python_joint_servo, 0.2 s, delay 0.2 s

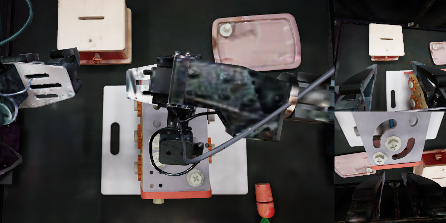R joints -7 21 -25 -13 92 -96, 110 -12 219, 22 -1 -98, 4 100 -1, 31. L joints -5 -19 25 -131 -84 74, 142 190 274, 71 -9 -70, 3 -99 17, 61. Camera 1 4 698, 12 1 -99, 0 -100 -1
right.servo_j([-0.127, 0.369, -0.432, -0.225, 1.605, -1.678])
right.gripper.move(0.031)
left.servo_j([-0.089, -0.337, 0.431, -2.281, -1.463, 1.298])
left.gripper.move(0.061)

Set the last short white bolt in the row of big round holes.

right.servo_j([-0.291, 0.333, -0.344, -0.121, 1.543, -1.701])
right.gripper.move(0.030)
left.servo_j([-0.106, -0.305, 0.380, -2.300, -1.482, 1.335])
